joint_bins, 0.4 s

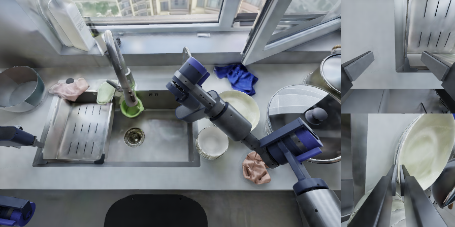R joints 158 -77 -133 -72 23 133 24, 531 -260 272, 13 -47 -87, 22 -84 49, 5. L joints 58 82 -93 -110 -12 140 -18, 415 483 250, 2 0 -100, 0 -100 0, 90. Camera 227 -117 965, 42 3 -91, 1 -100 -3

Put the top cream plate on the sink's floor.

125 127 134 128 119 128 122 0 128 128 128 128 128 128 128 254
